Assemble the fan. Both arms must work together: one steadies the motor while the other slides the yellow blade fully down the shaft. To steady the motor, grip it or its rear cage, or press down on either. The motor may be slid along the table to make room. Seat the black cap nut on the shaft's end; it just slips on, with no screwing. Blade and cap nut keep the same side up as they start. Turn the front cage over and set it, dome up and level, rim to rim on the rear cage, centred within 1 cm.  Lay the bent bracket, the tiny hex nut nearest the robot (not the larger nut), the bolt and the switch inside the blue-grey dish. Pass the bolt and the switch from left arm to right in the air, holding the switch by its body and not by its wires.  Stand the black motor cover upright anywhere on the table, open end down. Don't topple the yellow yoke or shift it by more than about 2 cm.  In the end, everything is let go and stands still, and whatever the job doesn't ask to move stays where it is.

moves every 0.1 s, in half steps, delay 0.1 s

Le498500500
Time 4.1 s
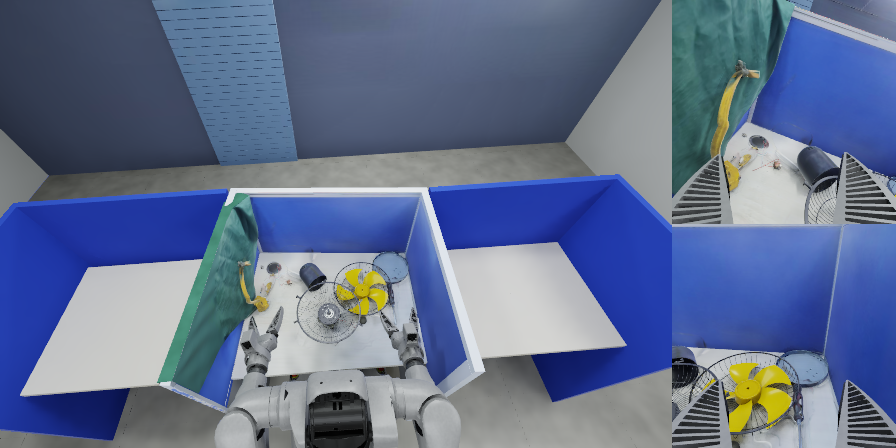C552 R548791369494539592600500507119e537745207 L419785365494535594593469518119e445746203

L504500502500500496500e492502500
L510502504502500494500e484504499
L514504507502502490500e478506499
L520504509503502486500e470508501
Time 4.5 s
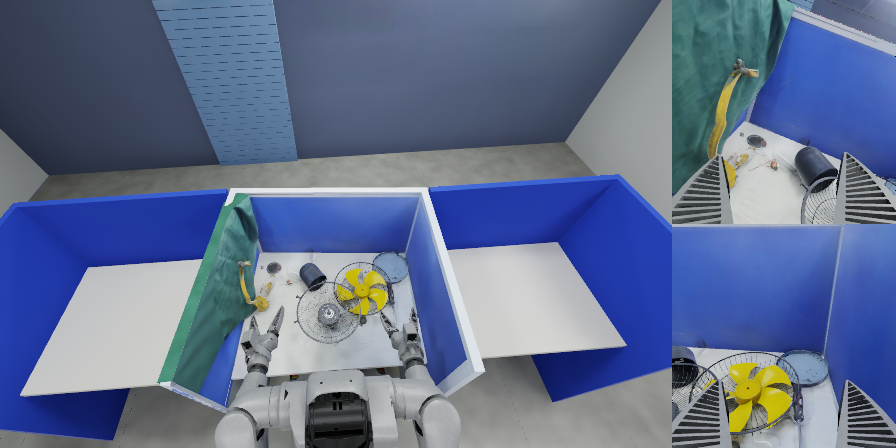C552 R548791369494539592600500507119e537745207 L420786365495534594592466517119e443747203

L521508511501502486500e462510502
L525512511499502484500e456512502
L525514511499502480500e450512504
L530520509497502478500e444510505
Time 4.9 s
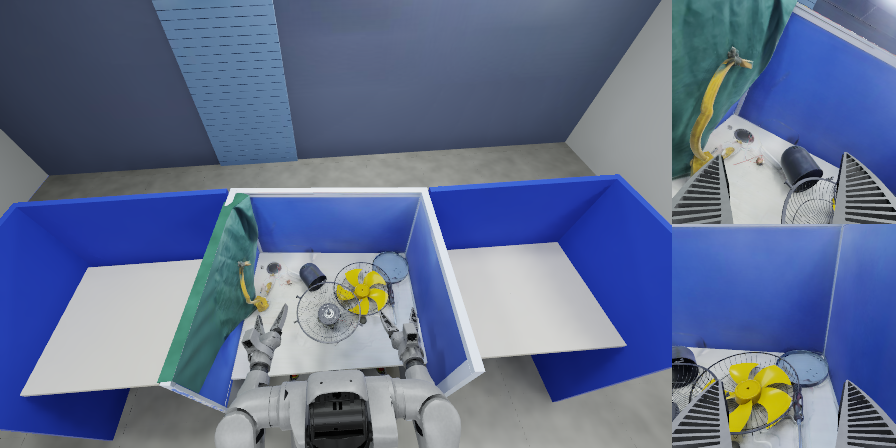C552 R548791369494539592600500507119e537745207 L425787367500534594588454516119e436748203

L528524507495502478500e440510507
L528526505493504476500e437508511
L530530503491504476500e435508515
L532536502487504475500e433508519
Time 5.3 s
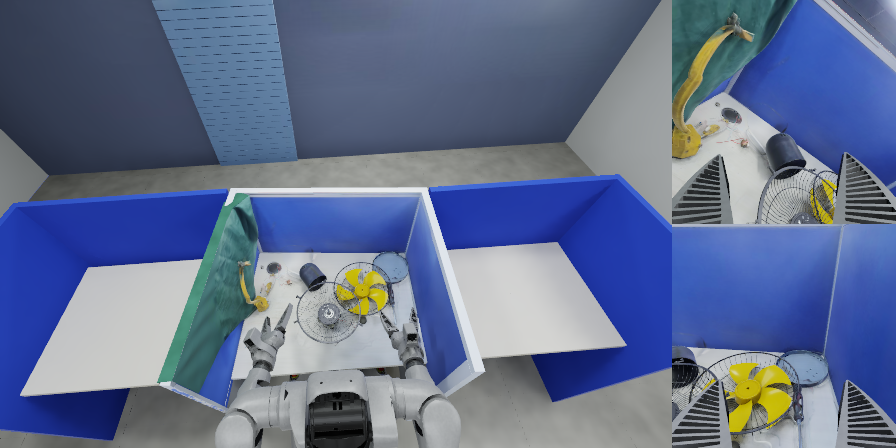C552 R548791369494539592600500507119e537745207 L431792368508537593578440518119e424750205

L530540497485504475500e431506521
L528544495483504477500e431504525
L526546491481504477500e431502527
L527546487479506479500e432500531
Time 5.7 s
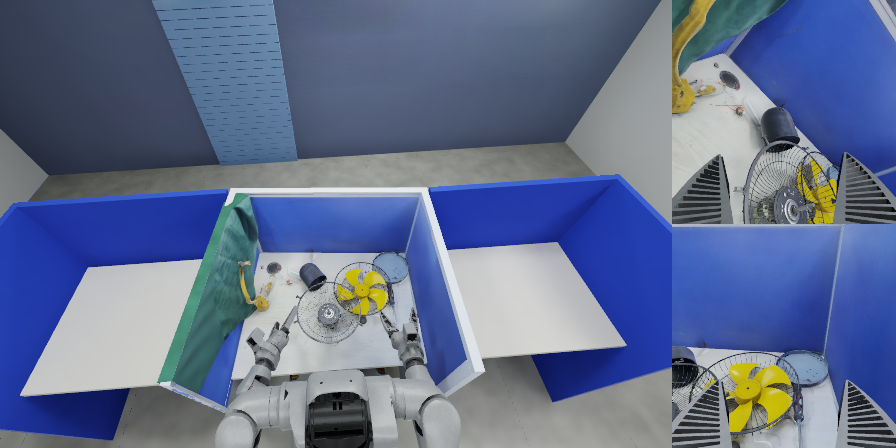C552 R548791369494539592600500507119e537745207 L437801367517545588566429524119e411751209

L527546483477506481500e434498533
L527546479475506483500e436496535
L523542477475506483500e438494537
L521538477475506485500e442492537
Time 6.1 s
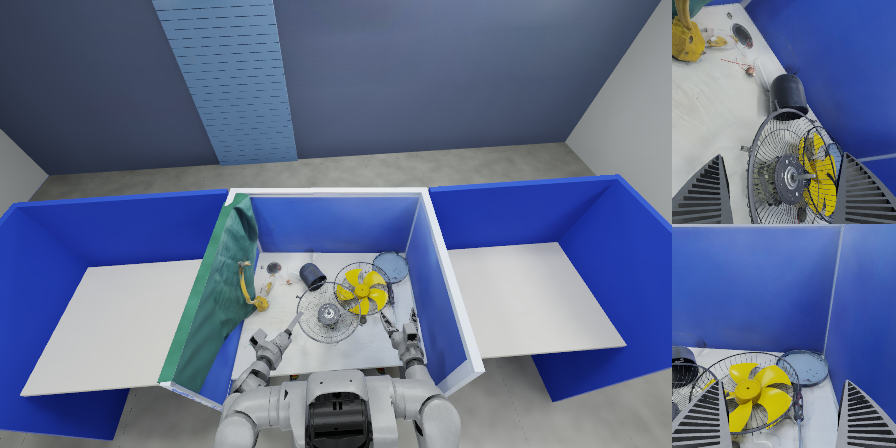C552 R548791369494539592600500507119e537745207 L443810363528556578556424534119e399750215

L517536475475508487500e448492537
L515530473477508489500e452490536
L515526471478508491500e458488532
L513522473480506491500e462488530
